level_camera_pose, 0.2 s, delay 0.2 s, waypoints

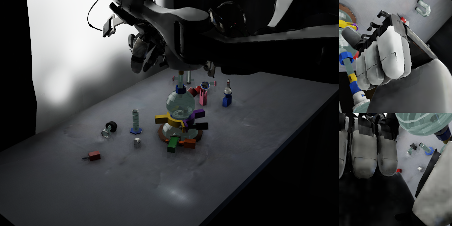R 35 434 1116, -7 48 88, 99 -3 10, 62, tips 42 117 70, 45 30 77, 27 74 5, 40 74 -9, 51 73 -27. L -78 527 1135, 24 86 -46, 43 33 84, 31, tips 35 -102 69, 35 -44 71, 12 -75 5, 24 -76 -10, 38 -77 -26. Camera 737, 0 51 86, 100 0 0
R509609529493548588599497510062t500500500i500500500m500500500r500500500l500500500 L481632534524586454543533584031t500500500i500500500m500500500r500500500l500500500

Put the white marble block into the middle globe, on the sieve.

R509613529494548587599495509018 L481632534524586455543532584037t500501500i500498499
